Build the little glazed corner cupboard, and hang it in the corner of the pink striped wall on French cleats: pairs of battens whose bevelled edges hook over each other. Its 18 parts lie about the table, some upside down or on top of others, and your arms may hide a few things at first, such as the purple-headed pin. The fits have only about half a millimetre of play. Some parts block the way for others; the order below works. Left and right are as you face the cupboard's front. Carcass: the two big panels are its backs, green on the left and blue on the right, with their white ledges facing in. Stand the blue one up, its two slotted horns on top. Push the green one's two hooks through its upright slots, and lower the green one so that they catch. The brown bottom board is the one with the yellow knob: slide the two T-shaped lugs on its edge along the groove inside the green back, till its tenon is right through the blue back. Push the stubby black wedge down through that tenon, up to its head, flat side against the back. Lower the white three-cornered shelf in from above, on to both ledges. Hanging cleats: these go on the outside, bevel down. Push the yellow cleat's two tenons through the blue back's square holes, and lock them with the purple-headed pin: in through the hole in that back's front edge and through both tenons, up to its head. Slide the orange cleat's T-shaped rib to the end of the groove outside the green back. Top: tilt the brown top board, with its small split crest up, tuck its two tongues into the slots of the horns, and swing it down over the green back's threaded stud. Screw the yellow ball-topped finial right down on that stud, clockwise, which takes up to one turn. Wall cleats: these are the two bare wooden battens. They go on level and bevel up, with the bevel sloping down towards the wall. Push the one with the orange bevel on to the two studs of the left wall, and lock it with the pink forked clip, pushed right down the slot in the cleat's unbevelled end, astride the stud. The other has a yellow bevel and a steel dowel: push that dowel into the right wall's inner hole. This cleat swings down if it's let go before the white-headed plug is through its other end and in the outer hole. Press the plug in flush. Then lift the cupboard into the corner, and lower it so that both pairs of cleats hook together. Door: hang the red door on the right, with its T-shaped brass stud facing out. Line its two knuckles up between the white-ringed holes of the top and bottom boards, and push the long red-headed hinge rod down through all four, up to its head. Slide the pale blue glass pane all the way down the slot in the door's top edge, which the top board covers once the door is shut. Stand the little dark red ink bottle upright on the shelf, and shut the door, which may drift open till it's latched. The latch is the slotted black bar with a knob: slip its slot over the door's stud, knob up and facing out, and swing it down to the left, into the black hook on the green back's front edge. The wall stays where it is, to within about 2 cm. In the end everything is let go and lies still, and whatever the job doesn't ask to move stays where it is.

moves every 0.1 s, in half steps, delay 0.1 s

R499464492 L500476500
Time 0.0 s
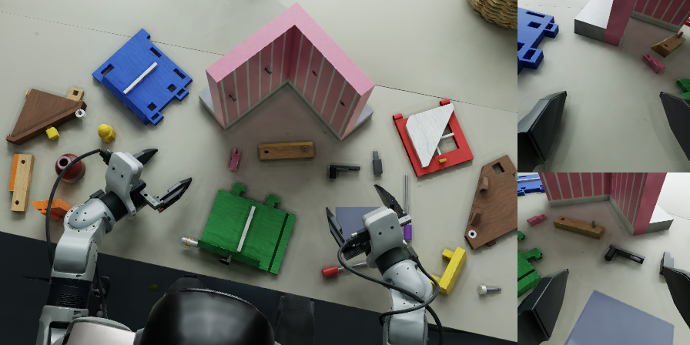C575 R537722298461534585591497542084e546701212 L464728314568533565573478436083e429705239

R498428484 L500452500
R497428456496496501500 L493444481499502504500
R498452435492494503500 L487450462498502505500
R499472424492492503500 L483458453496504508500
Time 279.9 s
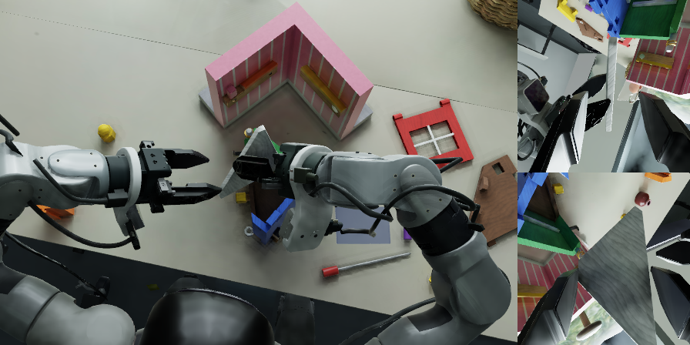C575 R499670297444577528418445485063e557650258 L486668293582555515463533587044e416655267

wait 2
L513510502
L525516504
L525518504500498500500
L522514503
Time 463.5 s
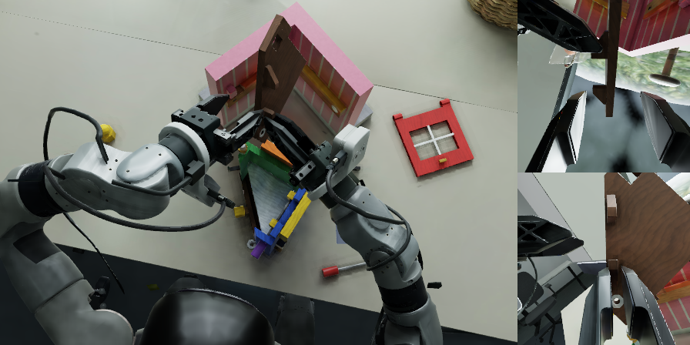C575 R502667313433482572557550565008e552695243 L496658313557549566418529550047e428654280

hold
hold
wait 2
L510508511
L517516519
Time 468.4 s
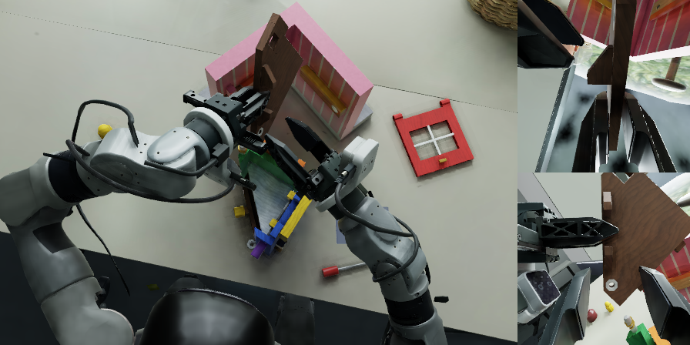C575 R505668310434482572558549565042e554695238 L501663319557548567418528549010e434657283

R514500485
R512498485
R510500486
R510502486
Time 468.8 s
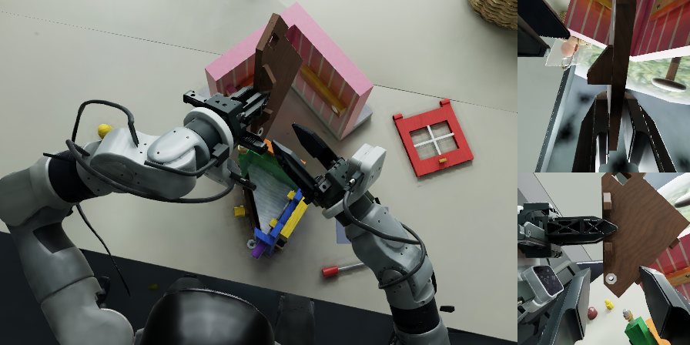C575 R508669307434482572558549565042e555695235 L501663319557548567418528549010e434657283

R507500489
R504498494
R501496497
hold
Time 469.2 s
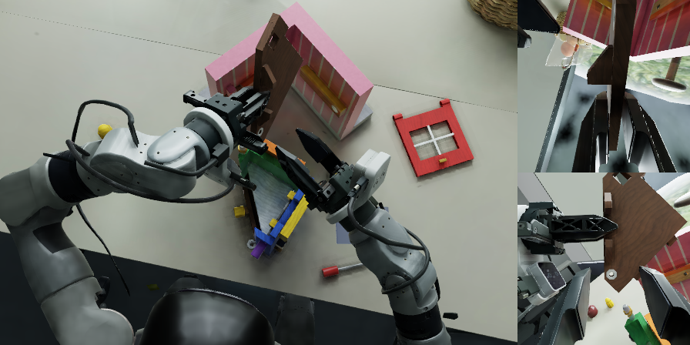C575 R509669306433481572558549566042e556695233 L501663319557548567418528549010e434657283

hold
R512522481503496490540 L497510491493504492490
R522546465509494482540 L493518479485506482490
R525552462512496479527 L489516476482504479490
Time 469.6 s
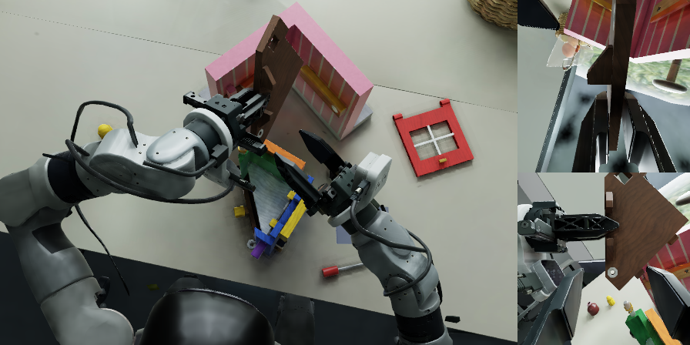C575 R510671304432482571557548567065e556695231 L501665319558549565419531549010e433658283

R526544461516494479508 L493510473481506477490
R531544455517492477500 L494512472481506477490
R534546458515492478500 L493514475482506479490
R535548456515492478500 L495512474481506477490
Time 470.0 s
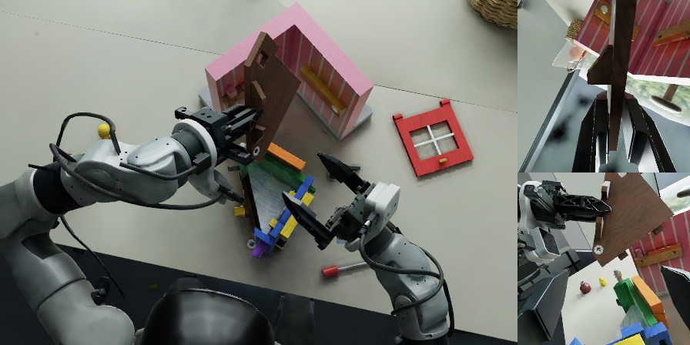C575 R515680296427486567559536572082e556694220 L499669314566549558425546547010e427662280

R535550454515492478500 L493514473481506475490
R533550456514492478500 L491514475481506477490
R528554458515492476500 L492514471481508475490
R523562458517490475500 L493514468480508473490
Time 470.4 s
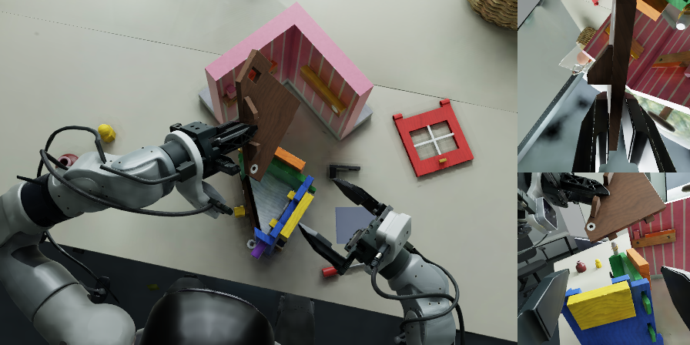C575 R521689288422490561558521578082e555694212 L498673309575546548434562543010e422666275

R517556464514492478500 L493512475482506479490
R499562473513492476500 L496510470481508475490
R481572477513490472500 L493516468477508472490
R481558483510492480500 L491514475482506479490
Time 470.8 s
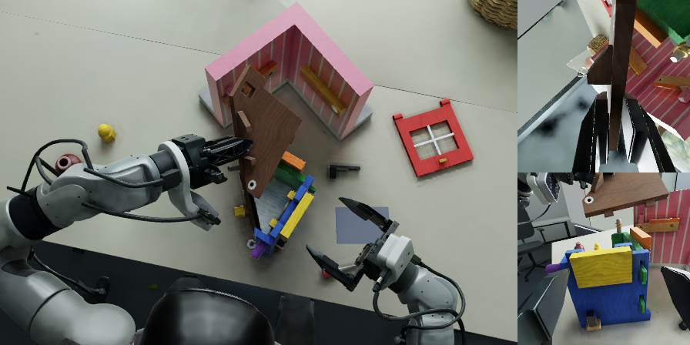C575 R522698283418494557557507582082e553695210 L496676305581541541444574537010e418669270

R488534489504494488500 L496508472483508476490
R494512496 L494514466480510473490
R497506497 L488526460473510471490
R497504497 L491516463477510472490e483520464
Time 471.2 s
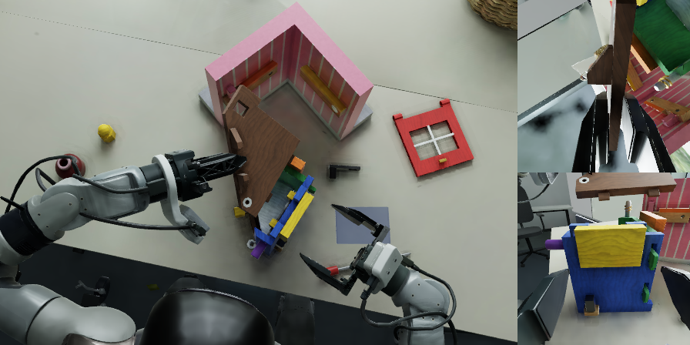C575 R521703282416498555555500584082e551697210 L495681300588534533456586528010e414671264

R497504497 L496508470483508476490e491520474
R497504497 L497508480490506484490
L497514491495502493490
L498518494496502495490
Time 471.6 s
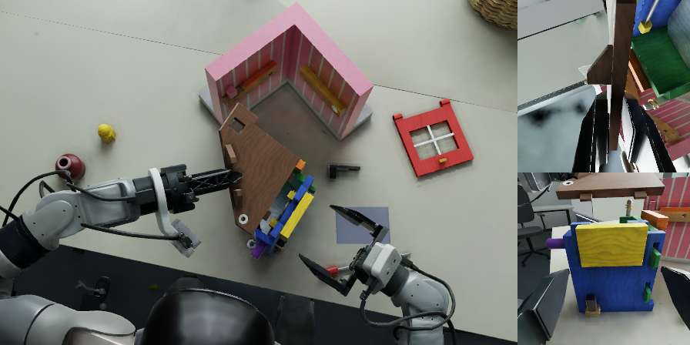C575 R520703281416499555555501584082e551697210 L494683296593526526469593521010e412674259

L498520494495502498490
L497522492495502498490
L499524490493502498490
L499522492495502498490
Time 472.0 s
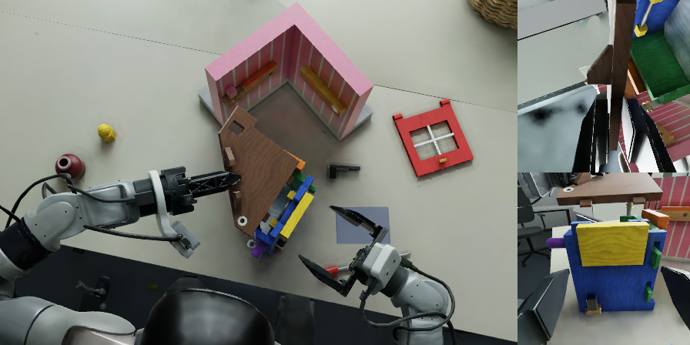C575 R520704281416499555555501584082e551697210 L494685296594524526471593520010e412675259

L500516494
L498512494
L498510494
L498508494
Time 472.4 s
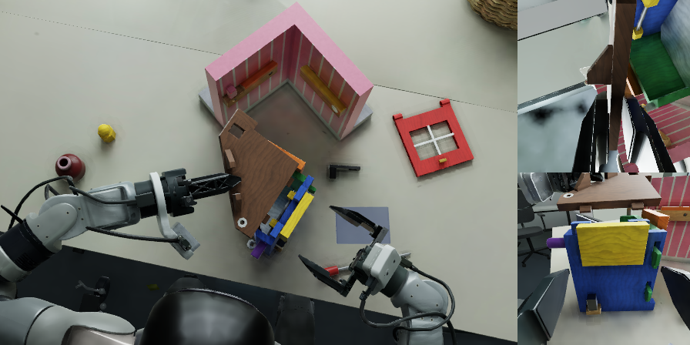C575 R520704281416499555555501584082e551697210 L494687296594523525472594520010e412676258

L500506494
L500506494
L500506494
L499504496
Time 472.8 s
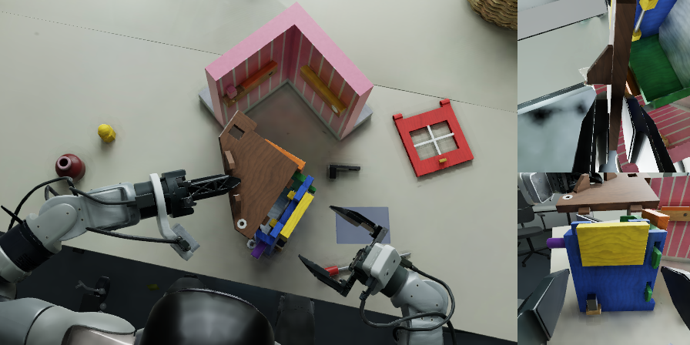C575 R520704281416499555555501584082e551697210 L493687295594523525472594519010e412676258

hold
hold
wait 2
R488500508
R479500514
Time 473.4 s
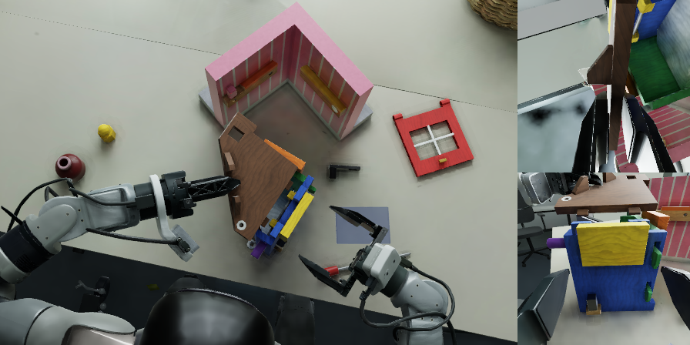C575 R520704281416499554554501584082e551697210 L493688295594524524471594519010e412676258

R479500514
R483500512
R483500512
R484498510
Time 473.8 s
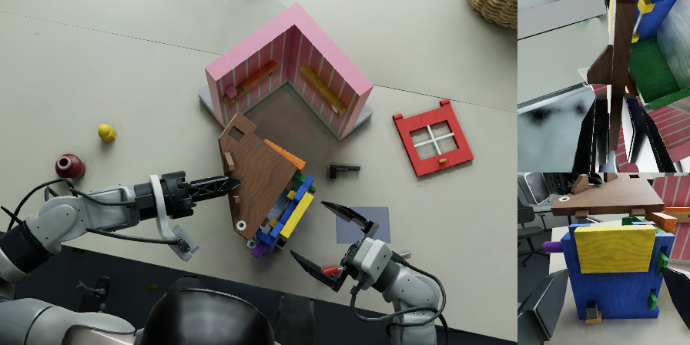C575 R517704283416499554554501584082e550698211 L493688295594524524472594518010e412676258

R486498509
R486498509
R485498512
R484500510
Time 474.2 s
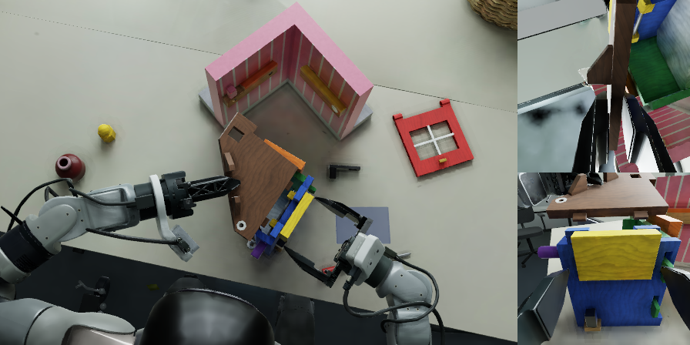C575 R514703285416499554554501584082e550698212 L493688295594524524472594518010e412676258

R490500508
R493500505
hold
hold
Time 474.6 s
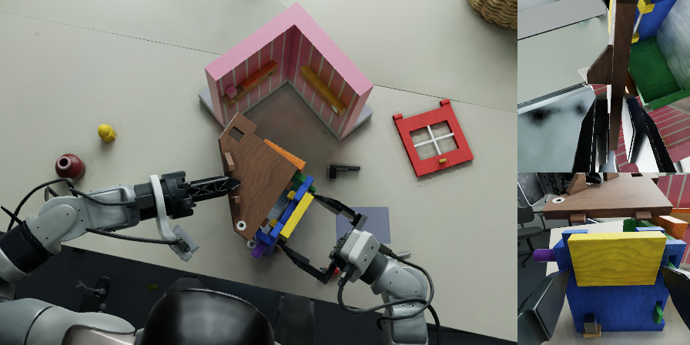C575 R513704286416499554554501584082e550699213 L493688295594524524472594518010e412676258

hold
R498498501501500502460
R500498500501500502460
R500498500501498502460
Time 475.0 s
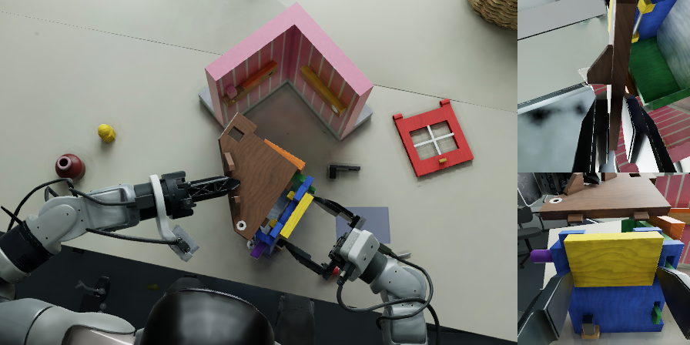C575 R513703286416499555555501584072e550699213 L493688295594524524472594518010e412676258

R500500500500498500460
R500500500501500502460
hold
hold
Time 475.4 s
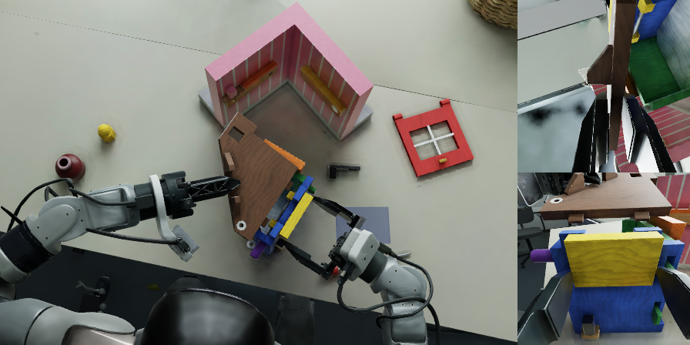C575 R513703286416498554554501584072e550699214 L493688295594524524472594518010e412676258

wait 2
L502504499
L503510497
L503516497
L505520496
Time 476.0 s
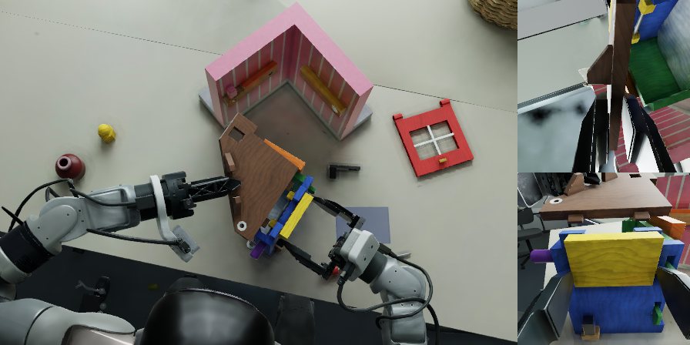C575 R513703286416498555555501584072e549699214 L493688294594523524472594518010e412677258

L508518497
L509518497
L507514495
L503508497
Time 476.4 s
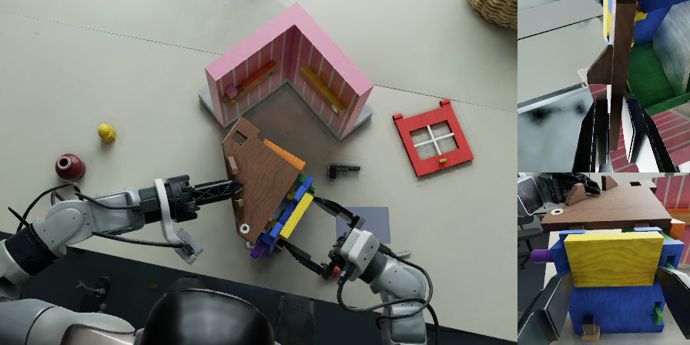C575 R513703286416498555555501584072e549699214 L495691294594523524472594518010e412679258

L502504499
L500504500
L500504500
L500504500
L500504500
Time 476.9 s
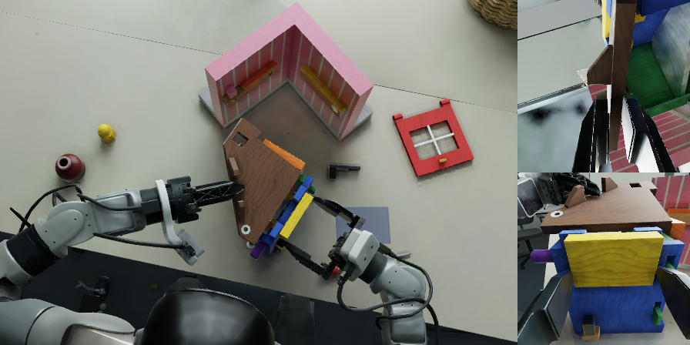C575 R513703286416498555555501584072e549699214 L495691294594523524472594518010e413679258

hold
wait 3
L500500500
L500502500
hold
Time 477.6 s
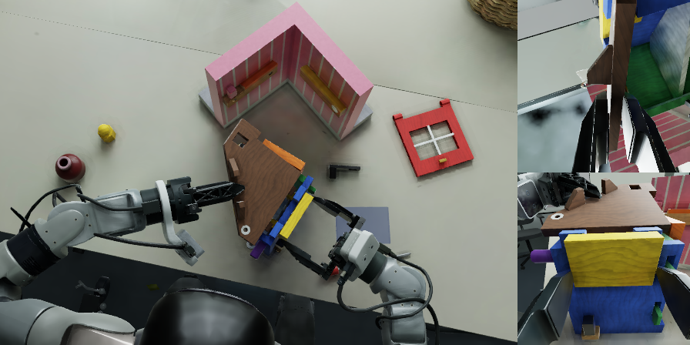C575 R513703286416498555555501584072e549699214 L495691294594524524471594519010e413679258

hold
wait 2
L502500499
hold
hold
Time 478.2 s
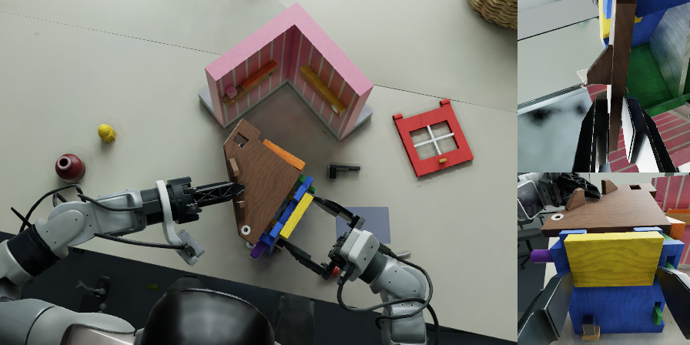C575 R513703286416498555555501584072e549699214 L495692294594524524472594518010e413679258

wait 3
L502498499
L505498496
L507500495
L507500495
L505500496
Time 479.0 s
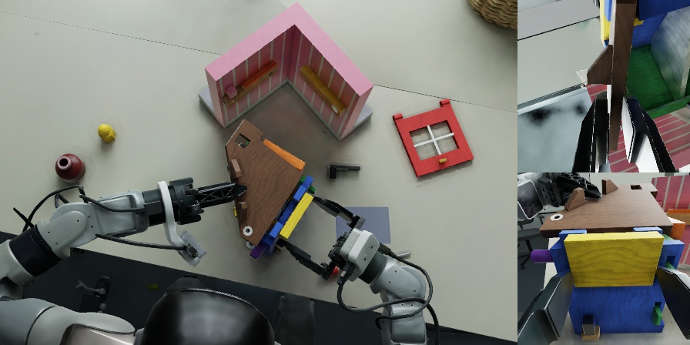C575 R513703286416498555555501584072e549699214 L496692293594524524472594518010e413680258

L505500496
L503500497
hold
hold
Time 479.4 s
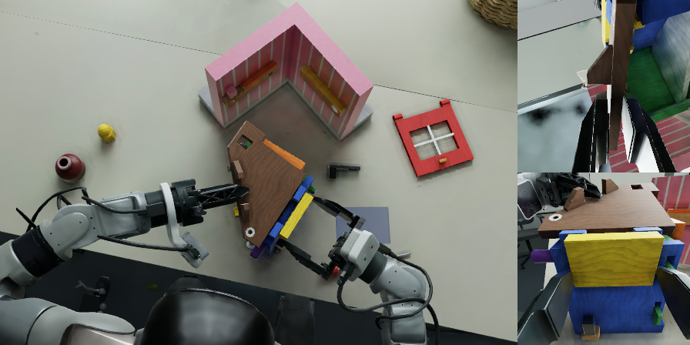C575 R513703286416498555555501584072e549699214 L496691293594523524472594518010e413680258

hold
L500504500499500496490
L500508500495500493490
L500510500492500490490
L500510500492500490490
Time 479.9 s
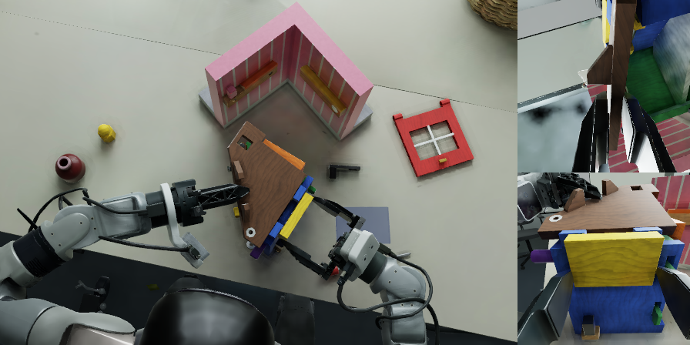C575 R513703286416498555555501584072e549699214 L496692293595521524474595517010e413681258

L500510500492500490490
L498510501492500490490
L498510501492500490490
L498510501492500490490
